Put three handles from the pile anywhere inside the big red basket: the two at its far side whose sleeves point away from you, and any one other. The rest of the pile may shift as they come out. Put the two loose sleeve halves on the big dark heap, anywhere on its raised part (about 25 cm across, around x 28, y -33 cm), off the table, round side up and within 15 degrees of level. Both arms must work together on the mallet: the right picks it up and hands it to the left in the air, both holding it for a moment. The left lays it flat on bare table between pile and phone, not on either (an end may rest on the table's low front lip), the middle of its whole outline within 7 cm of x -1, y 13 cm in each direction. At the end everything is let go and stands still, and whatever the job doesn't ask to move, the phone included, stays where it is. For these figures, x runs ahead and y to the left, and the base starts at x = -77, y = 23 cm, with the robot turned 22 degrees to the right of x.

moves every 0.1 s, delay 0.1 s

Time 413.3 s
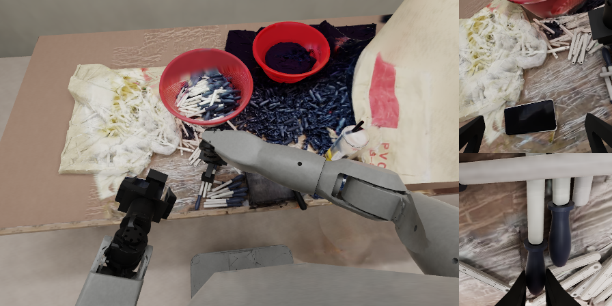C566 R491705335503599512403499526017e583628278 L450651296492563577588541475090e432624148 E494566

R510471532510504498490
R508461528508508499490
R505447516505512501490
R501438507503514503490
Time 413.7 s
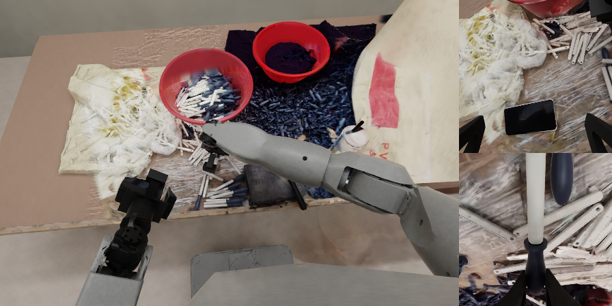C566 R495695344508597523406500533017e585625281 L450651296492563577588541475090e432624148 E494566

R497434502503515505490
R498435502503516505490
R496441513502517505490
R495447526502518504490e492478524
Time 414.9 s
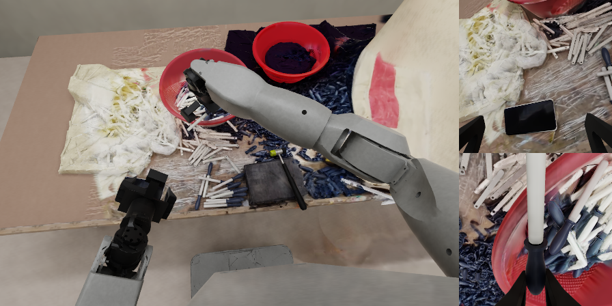C566 R491661369510596525435487575017e576612296 L450651296492563577588541475090e432624148 E494566

R491498526501507502490
R490505529500509503490
R489510533500511503490
R492517521500510502490
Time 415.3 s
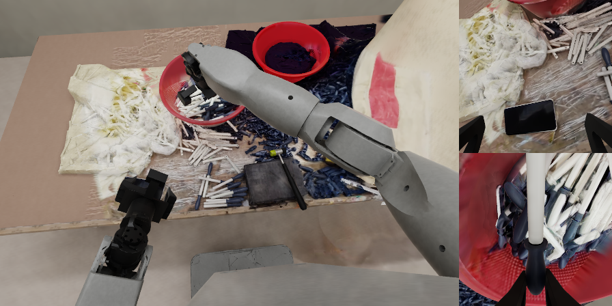C566 R489662382510596525445484582017e567608298 L450651296492563577588541475090e432624148 E494566

R493517510501508502490e483496500
R496520501501506502490e490500498
R498516500500504501490
R501513501500504500490
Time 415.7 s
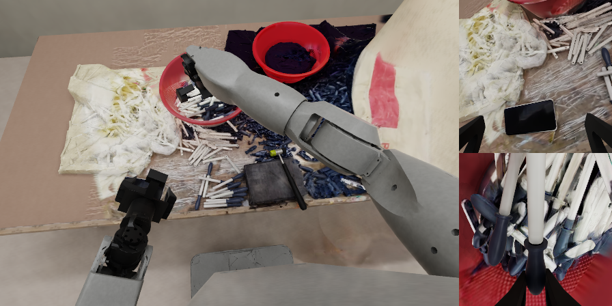C566 R487669386509596526454481587017e560607298 L450651296492563577588541475090e432624148 E494566

R499510500500503501490
R497508500
R498507499500502501490
R499507499
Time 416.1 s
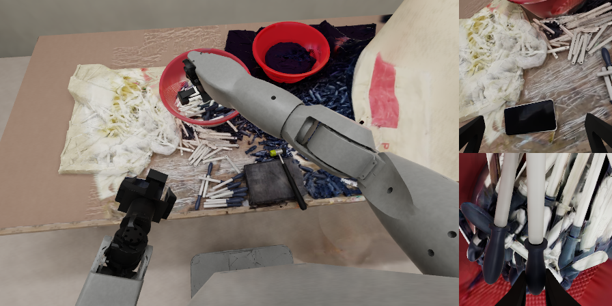C566 R487674387510596526456481588017e558608297 L450651296492563577588541475090e432624148 E494566

R499503499
R499503500
R499504500
R498505500
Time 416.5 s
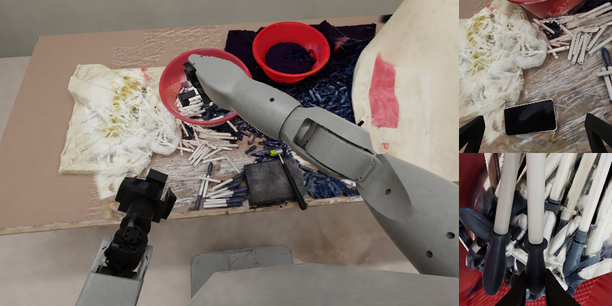C566 R487676387510596526458480588017e557609296 L450651296492563577588541475090e432624148 E494566

R498502499
R498500499
R498498500
R499498500
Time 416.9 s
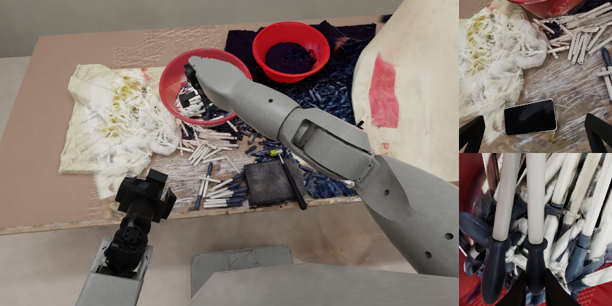C566 R487678387510596526458481589017e556609296 L450651296492563577588541475090e432624148 E494566

R499498500
R499498500
R499498500
R499498500
R499498500
R499498500
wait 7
R500498500500500500514
R500498500500500500511
R501489498499498499508
R501478497498495499500
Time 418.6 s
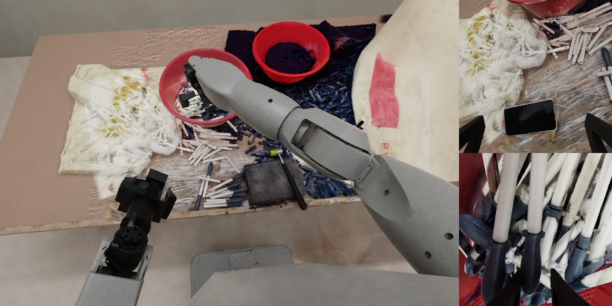C566 R486678386510596525458481589026e557609296 L450651296492563577588541475090e432624148 E494566

R500461490498490499500
R502448487498486499500
R506461479498487499500
R506480473499489499500
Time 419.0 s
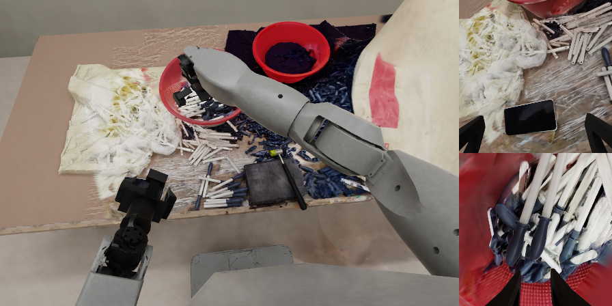C566 R484663380507597523445485582026e563608298 L450651296492563577588541475090e432624148 E494566

R505494464498490498500
R504503470497493498500e520500500
R503503472498494499500e520498501
R504497472499493498500
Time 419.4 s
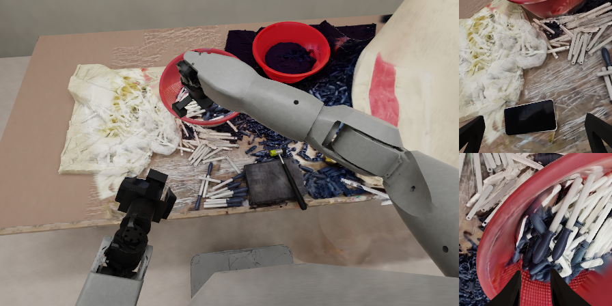C566 R484661367505598520434488575026e573609298 L450651296492563577588541475090e432624148 E494566

R504493468499491499500
R503497475499494499500
R503502472498494499500
R504504467498492498500e518495502
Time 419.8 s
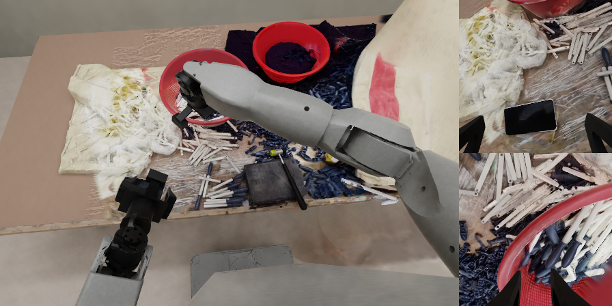C566 R484658358503598521428488568026e579609298 L450651296492563577588541475090e432624148 E494566

R504504461497491498500e521493503
R505500475499494498500
R503500482500493500500
R502509475499490499500
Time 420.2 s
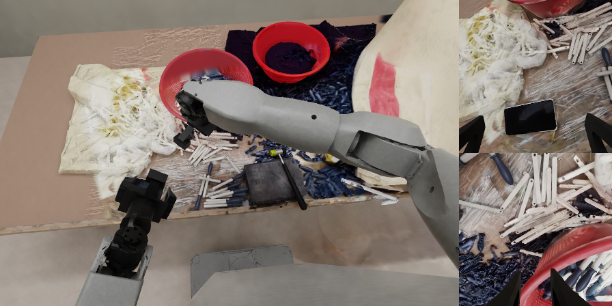C566 R484660344503598517420492559026e585609297 L450651296492563577588541475090e432624148 E494566

R503517466497488498500e512497500
R503515475497493498500e509493503
R504517485498493498500
R502518495500491500500
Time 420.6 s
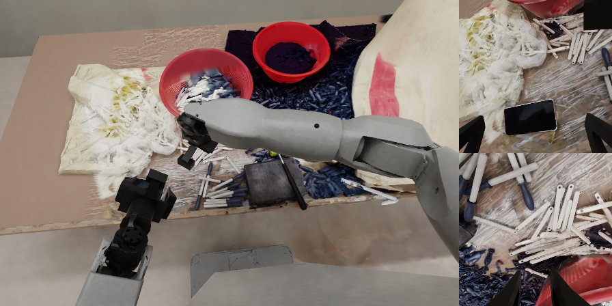C566 R484668332503599513413496549026e587609297 L450651296492563577588541475090e432624148 E494566

R503530487498488499500
R505526487497492498500e503500499
R505528487497493498500e501500499
R503525493499492498500
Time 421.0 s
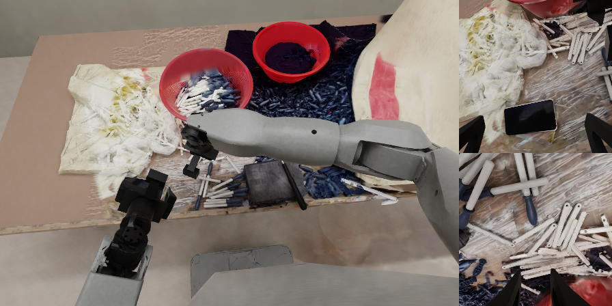C566 R484677328502599511407497537026e588610296 L450651296492563577588541475090e432624148 E494566

R502522497499492499500
R502516496499495499500
R501514495499496499500
R500514494499496499500
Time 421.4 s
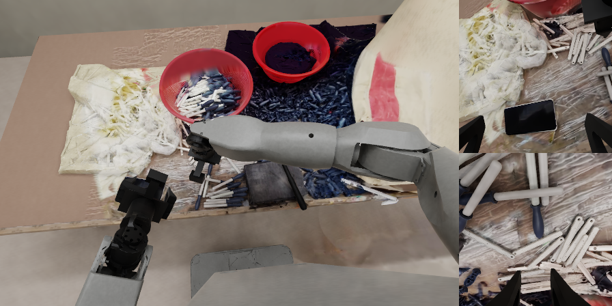C566 R486685327502599510404499529026e588611295 L450651296492563577588541475090e432624148 E494566

R500514494499496499500
R501512494499496499500
R501510496500497499500
R501506498
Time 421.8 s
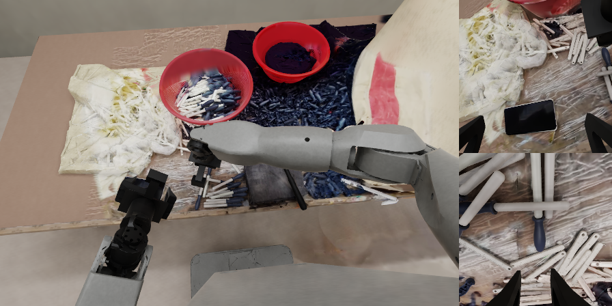C566 R486689325502600509403500524026e587612294 L450651296492563577588541475090e432624148 E494566

R501505498500498500500e499506494
R501506497e499506493
R502509495499498499500
R502509496
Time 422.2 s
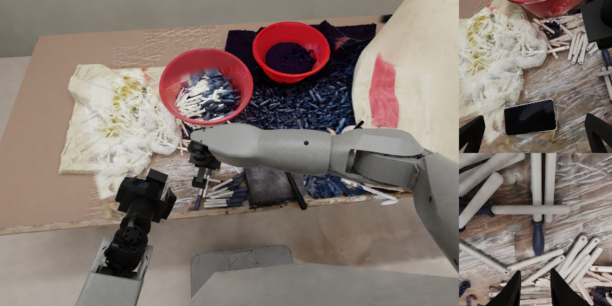C566 R485692325502600509402500522026e587614293 L450651296492563577588541475090e432624148 E494566

R500504499
hold
hold
hold
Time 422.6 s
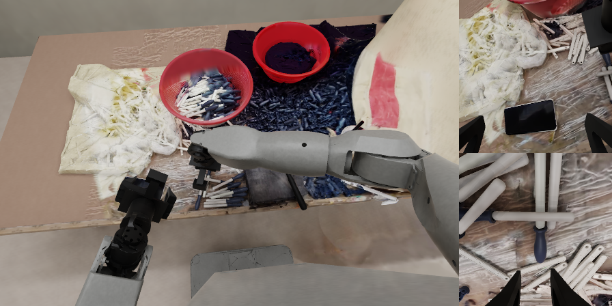C566 R485693324502600509402501521026e586615292 L450651296492563577588541475090e432624148 E494566

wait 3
R500508501499499500500
R498516503
R498521503500499500500
R497519501
R498515500499499500500
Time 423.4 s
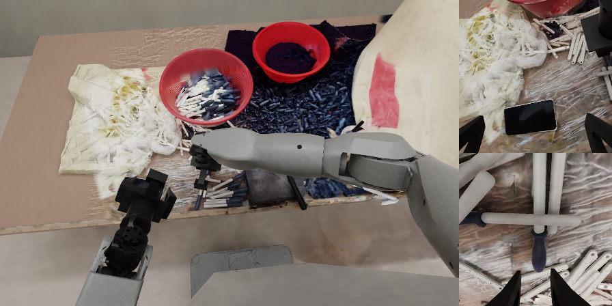C566 R485700326502600509402500519026e584616291 L450651296492563577588541475090e432624148 E494566

R498509501e495507492
R499507501e497507492
R499508498
R500508497
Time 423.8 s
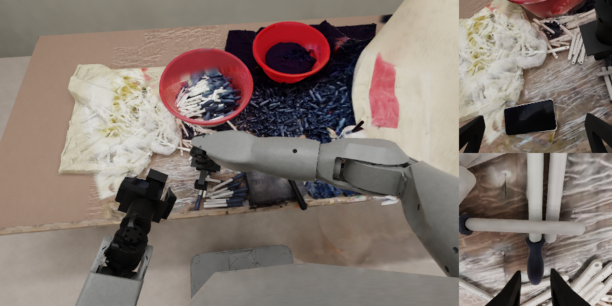C566 R484704327502600508402500519026e582618289 L450651296492563577588541475090e432624148 E494566

R500505499
R499504500
R499505500
R499505499
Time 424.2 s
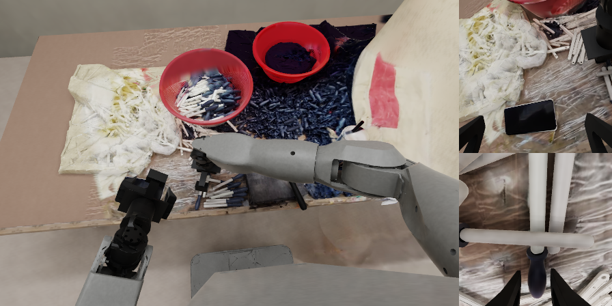C566 R485707326502600508402500519026e581619288 L450651296492563577588541475090e432624148 E494566

R500503498
hold
hold
R500498501
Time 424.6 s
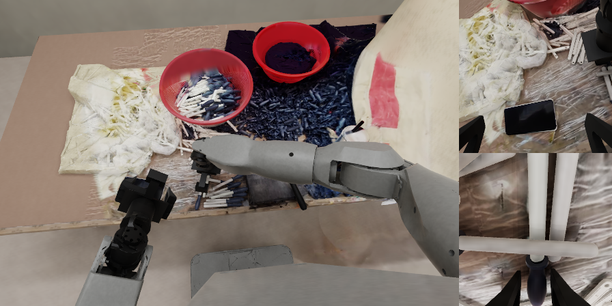C566 R484708326502600508402500519026e581620288 L450651296492563577588541475090e432624148 E494566

R500498501
hold
hold
R500498500
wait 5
R500499500500499500483
R500499501500499500483
R500499500500500500491
R500499499500500500494
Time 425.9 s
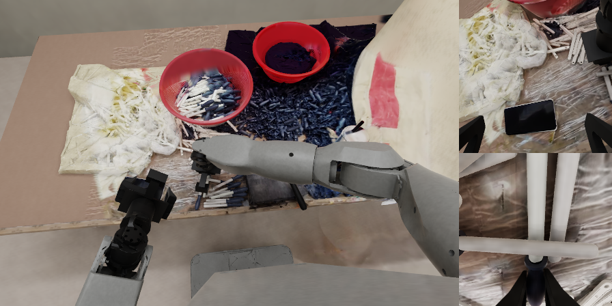C566 R484708326502600507402500518016e581620288 L450651296492563577588541475090e432624148 E494566

R500499500500500500494
R500499500500500500494
R500499500500500500504
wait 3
R500490503503500500500
R501482506506500499500
R502479517509500499500
R505480530510500498500
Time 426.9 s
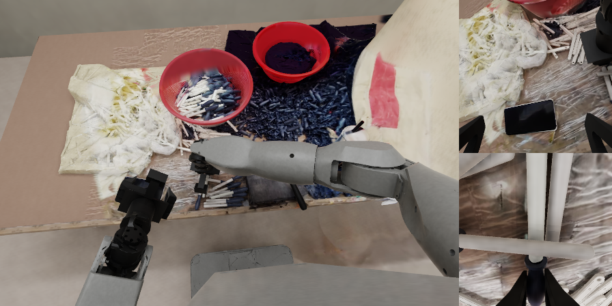C566 R484705326502599512401500517016e581619289 L450651296492563577588541475090e432624148 E494566

R508482537511500498500
R509483538511501498500e502493505
R508476531509504499500e504494504
R506469524507507500500
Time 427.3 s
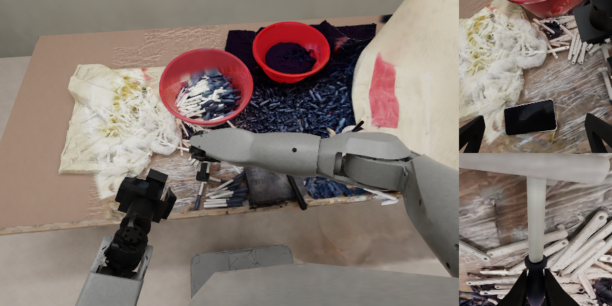C566 R486698340504596527402499518016e582615292 L450651296492563577588541475090e432624148 E494566

R504455512504512501500
R500441506503517503500
R497432505502518506500
R498434503502518506500
